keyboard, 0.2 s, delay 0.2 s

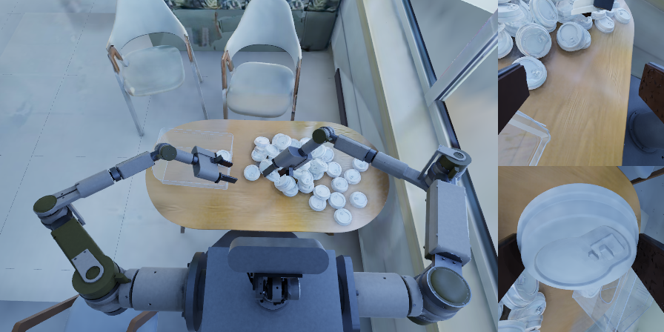R 87 1100 488, -64 74 -21, -70 -68 -22, 80. L -86 1056 476, 78 63 -1, 25 -33 -91, 84. Camera 1268, -1 90 43, 100 1 0

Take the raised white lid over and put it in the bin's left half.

R> a4 r9 s3 k1 e2 j8 x41 L> d10 f1 s1 i3 e2 l3
